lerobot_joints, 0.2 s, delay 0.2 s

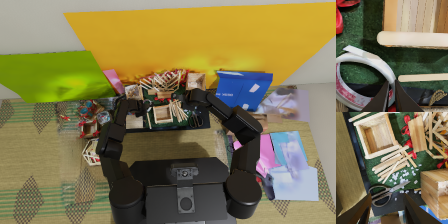R joints -57 25 56 -91 -59 25 89, 472 -59 235, 18 26 -95, 96 -24 12, 43. L joints 44 -23 -37 52 10 -67 -36, 520 179 32, 14 -37 -92, -99 -13 -10, 8. Camera 58 57 1240, 35 -2 -94, -6 -100 0
{"right_j1.pos": -57.1, "right_j2.pos": 24.7, "right_j3.pos": 55.8, "right_j4.pos": -90.8, "right_j5.pos": -59.3, "right_j6.pos": 24.5, "right_j7.pos": 88.5, "right_grip.pos": 43, "left_j1.pos": 44.2, "left_j2.pos": -23.1, "left_j3.pos": -37.4, "left_j4.pos": 51.7, "left_j5.pos": 10.1, "left_j6.pos": -67.4, "left_j7.pos": -36.5, "left_grip.pos": 8}

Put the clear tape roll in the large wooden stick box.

{"right_j1.pos": -57.6, "right_j2.pos": 23.9, "right_j3.pos": 56.0, "right_j4.pos": -90.5, "right_j5.pos": -59.6, "right_j6.pos": 24.0, "right_j7.pos": 89.1, "right_grip.pos": 42, "left_j1.pos": 43.8, "left_j2.pos": -23.7, "left_j3.pos": -36.0, "left_j4.pos": 53.5, "left_j5.pos": 14.7, "left_j6.pos": -68.0, "left_j7.pos": -41.8, "left_grip.pos": 0}
